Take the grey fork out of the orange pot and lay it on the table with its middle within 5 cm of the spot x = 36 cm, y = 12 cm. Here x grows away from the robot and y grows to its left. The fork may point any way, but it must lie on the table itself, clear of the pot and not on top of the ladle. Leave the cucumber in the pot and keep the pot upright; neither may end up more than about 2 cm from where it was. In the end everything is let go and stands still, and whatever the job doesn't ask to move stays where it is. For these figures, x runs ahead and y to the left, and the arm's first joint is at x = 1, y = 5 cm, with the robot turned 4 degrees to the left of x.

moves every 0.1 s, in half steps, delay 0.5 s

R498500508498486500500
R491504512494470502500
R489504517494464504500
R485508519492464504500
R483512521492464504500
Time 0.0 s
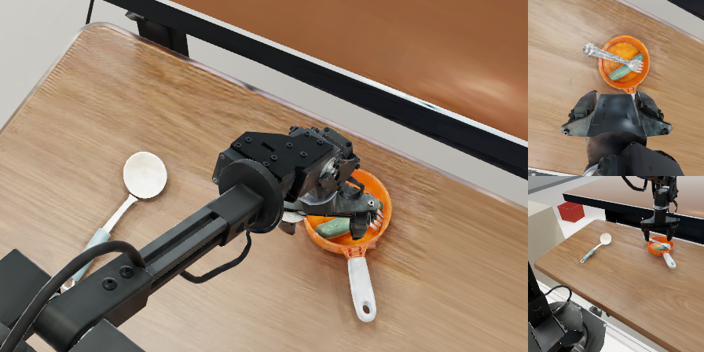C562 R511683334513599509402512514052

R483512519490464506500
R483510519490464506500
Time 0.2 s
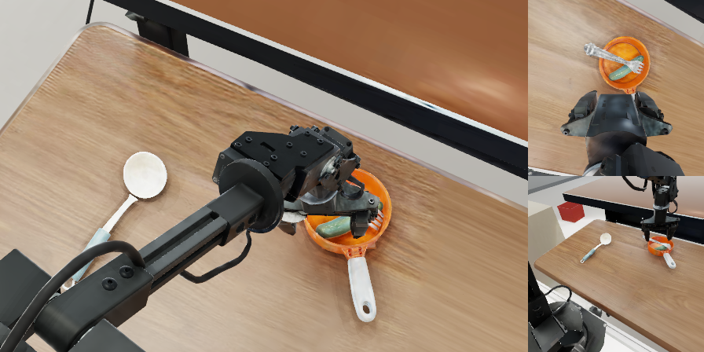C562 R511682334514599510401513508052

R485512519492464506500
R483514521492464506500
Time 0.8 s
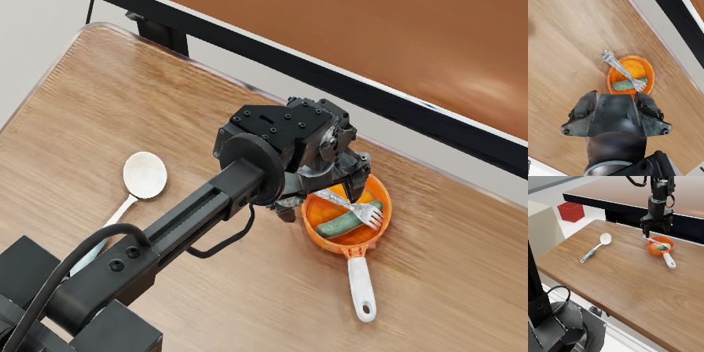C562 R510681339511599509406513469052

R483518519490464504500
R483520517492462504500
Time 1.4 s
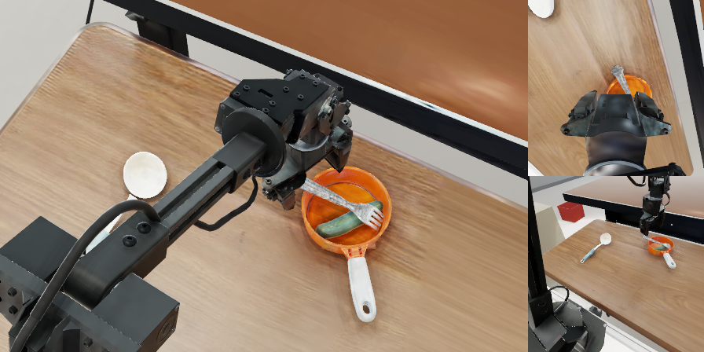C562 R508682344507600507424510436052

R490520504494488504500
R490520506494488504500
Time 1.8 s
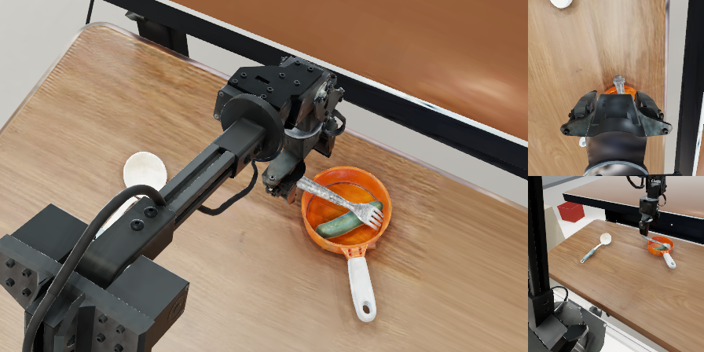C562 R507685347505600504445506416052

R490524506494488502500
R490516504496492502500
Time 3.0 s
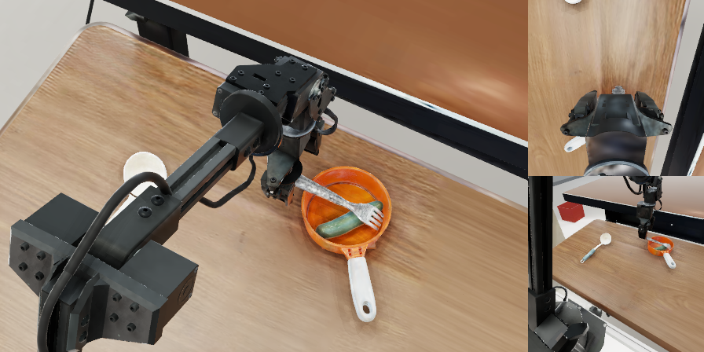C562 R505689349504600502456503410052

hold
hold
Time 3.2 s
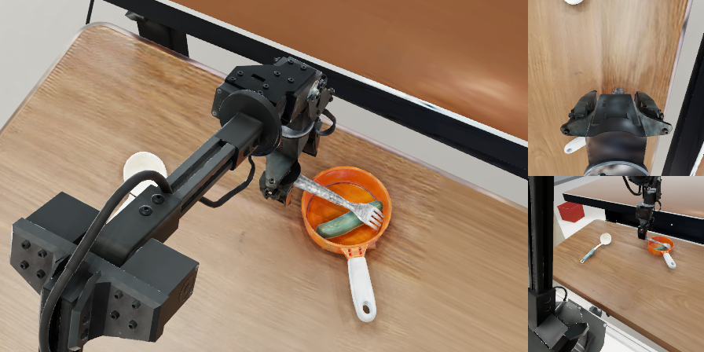C562 R505689349503600501456503410052

R500510502
R502518508
R500522504
R500518502
R502514502500502500500
R500518500
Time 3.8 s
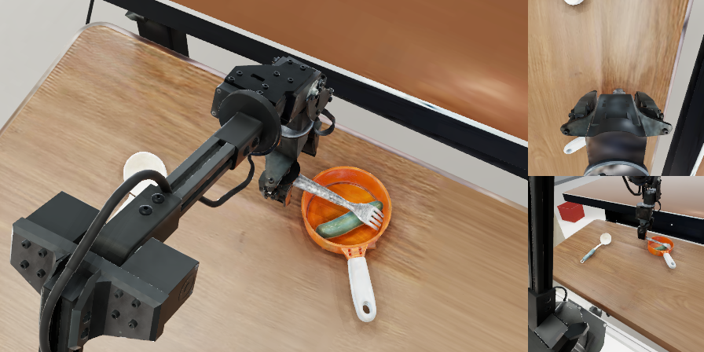C562 R505690349503600501456502410052

R500518500
R502516500
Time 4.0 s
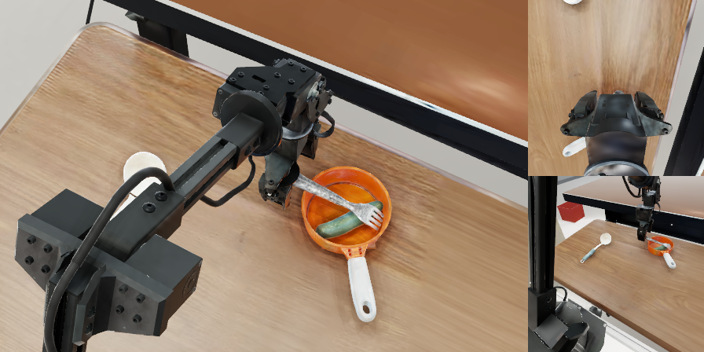C562 R505692350502600500456501410052

R500512500
R500506500
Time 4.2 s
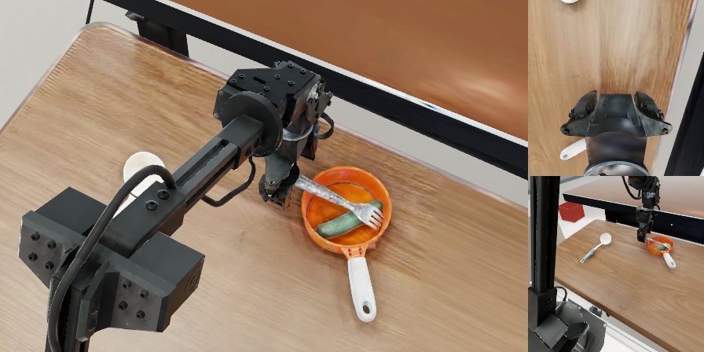C562 R505693350503600500456501410052

hold
hold
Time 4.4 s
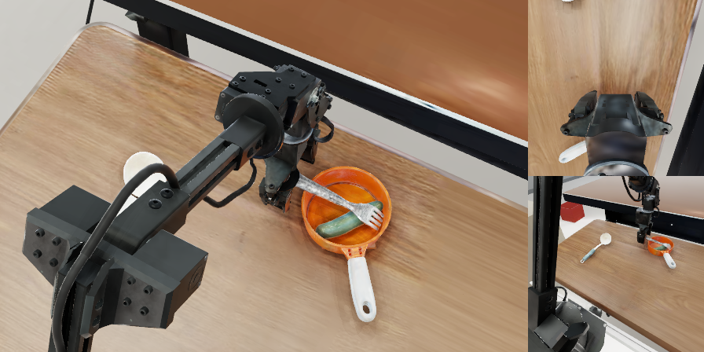C562 R505695350502600499456500410052

hold
R500502500502502500462
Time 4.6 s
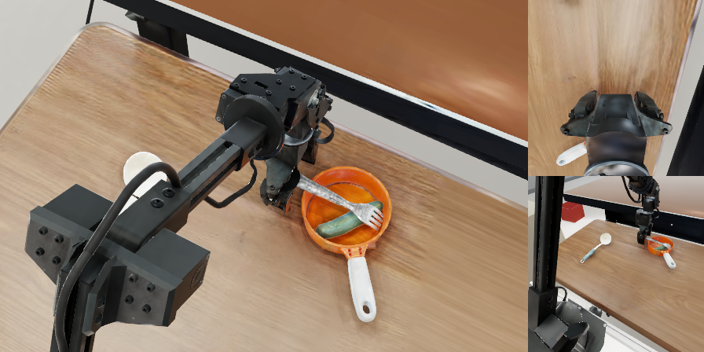C562 R505696350503600500456501410052

R500500500502502500462
R500500498500502500476
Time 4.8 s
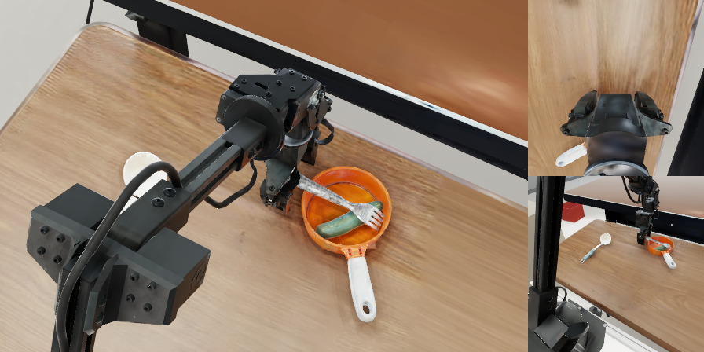C562 R505696350503600500457501410052

R500502498500502500494
R500500500500502500494
R500500500500500500494
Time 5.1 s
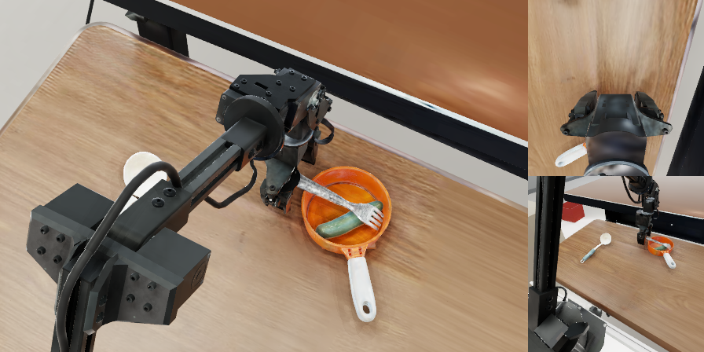C562 R505696351503600500457501410045

R500500500500500500504
hold
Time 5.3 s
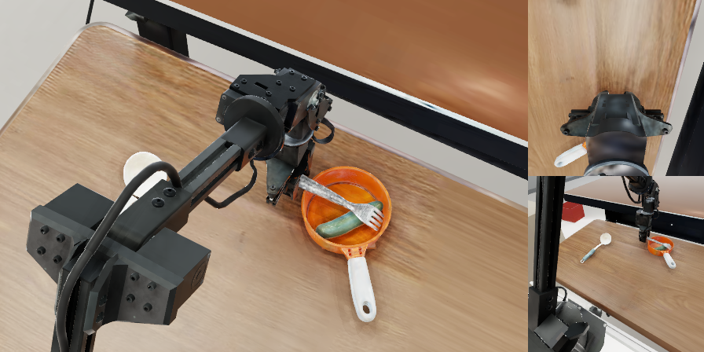C562 R505696351503600501457502410020

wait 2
R496484500500500500508
R492468502
R488460503500504500500
R488450507500506500500
R485456511500514498500
R483458515502524498500
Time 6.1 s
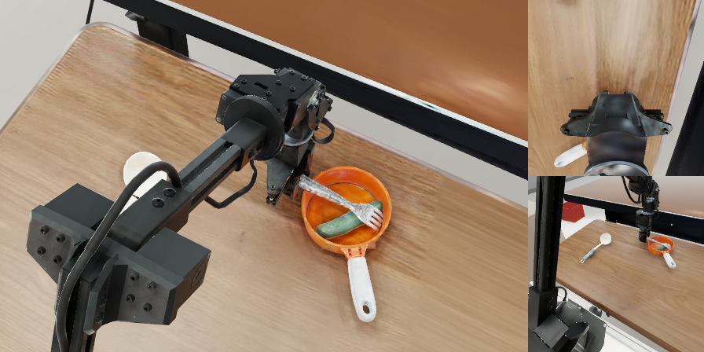C562 R505696351503600501457502410020

R475464519502526498500
R471470521500528496500
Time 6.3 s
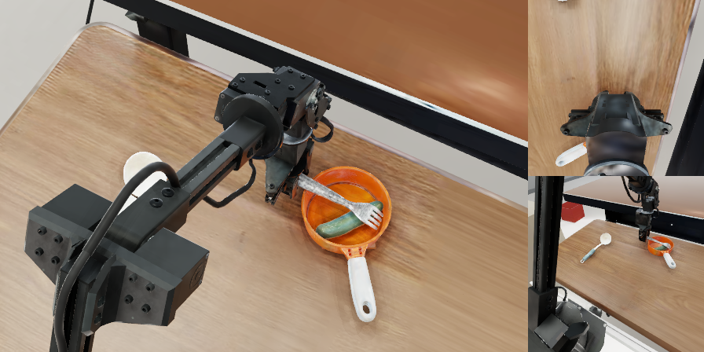C562 R504694351503600500455501411020

R465478522500530498500
R463480524500532498500
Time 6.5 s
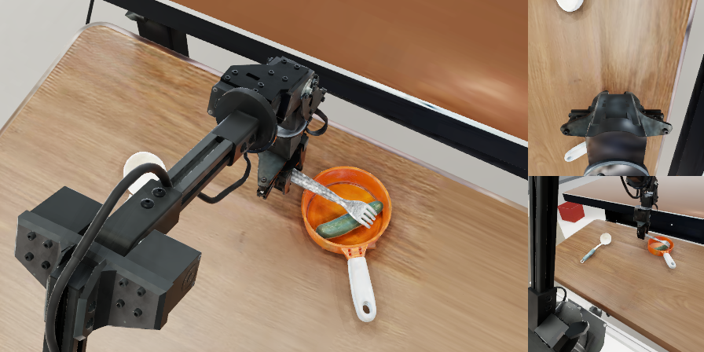C562 R502691351502600499450500414020

R463486524498532498500
R463492524498530498500
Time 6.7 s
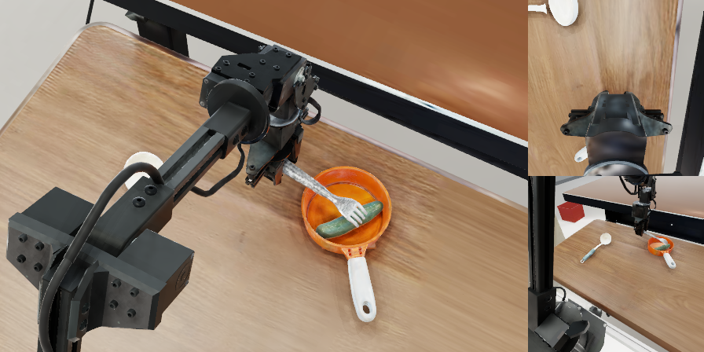C562 R500688352502600499441500420020

R467500520498528496500
R471510519498526498500
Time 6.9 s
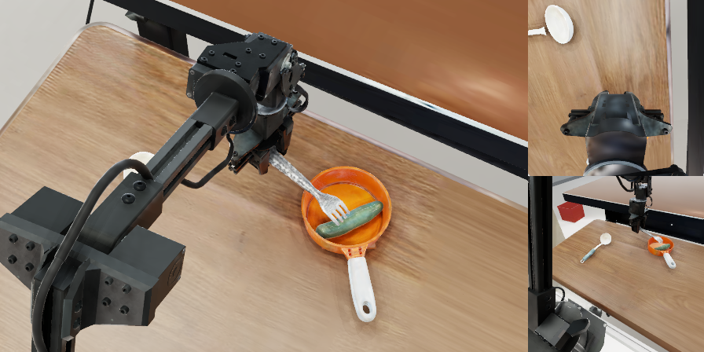C562 R496687355502600499431500428020

R477518515498526498500
R479522513496526498500
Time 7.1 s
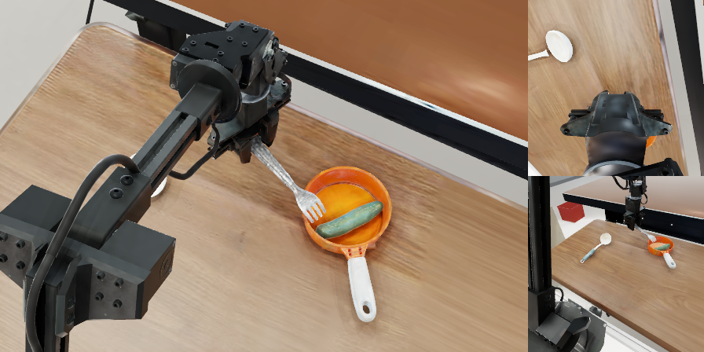C562 R492685357502600499422501438020

R483526511496526498500
R490532510498528498500
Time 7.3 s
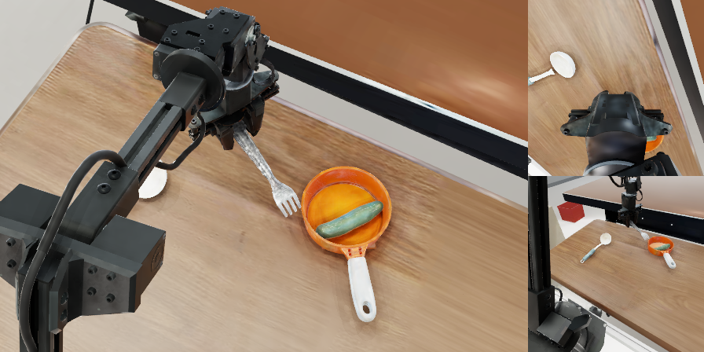C562 R489685359502600499416501445020

R496532506500518498500
R500530502498506498500
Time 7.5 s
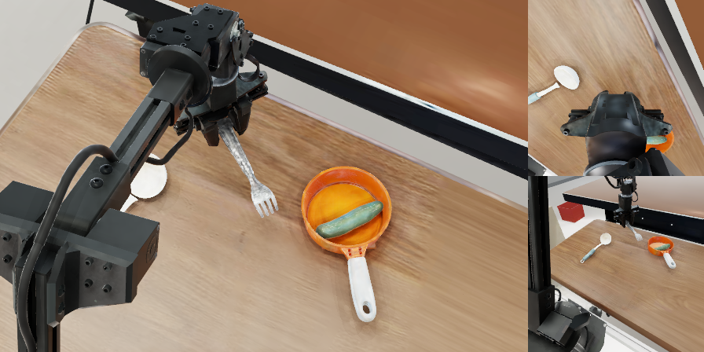C562 R486687360501600497410500457020

R500524502
R500522500498502498500
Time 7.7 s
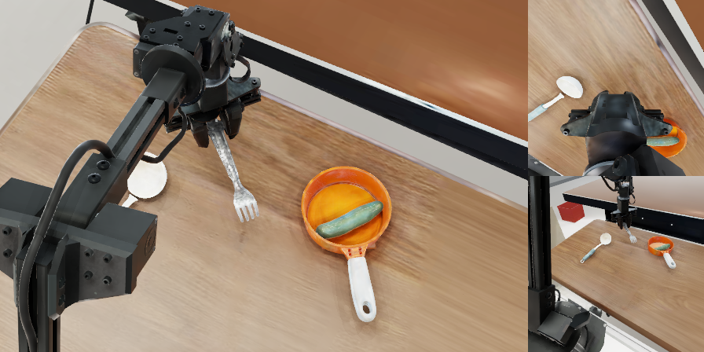C562 R484689361501600496407499465020

R502518500500504498500
R500518498
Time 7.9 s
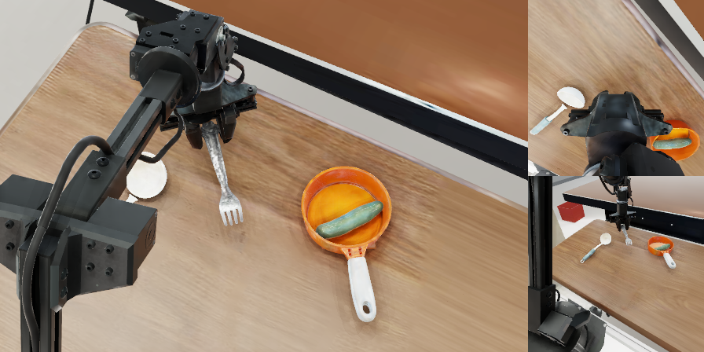C562 R483692362501600496404500473020

R500518498498502500500
R500516500
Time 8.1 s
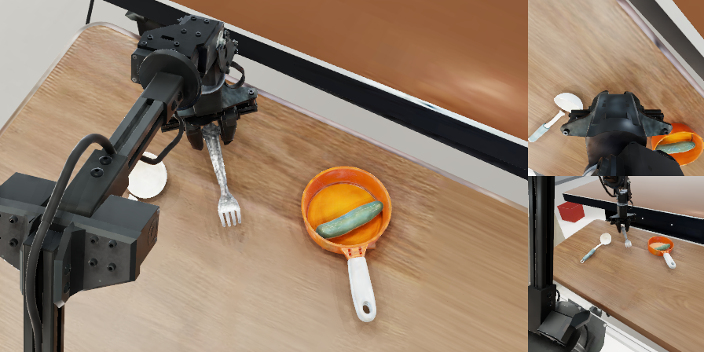C562 R483694363501600496403500475020

R502514498498502498500
R502508498
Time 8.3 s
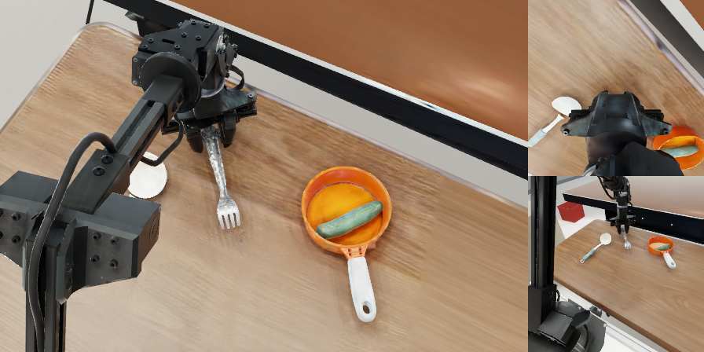C562 R483696363501600497403501476020

hold
hold
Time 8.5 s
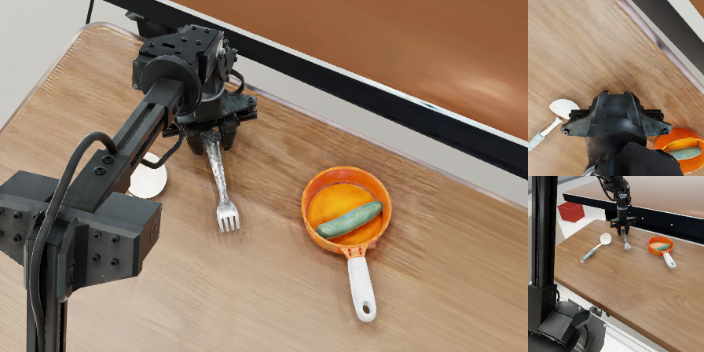C562 R483698363501600497403501477020

hold
hold
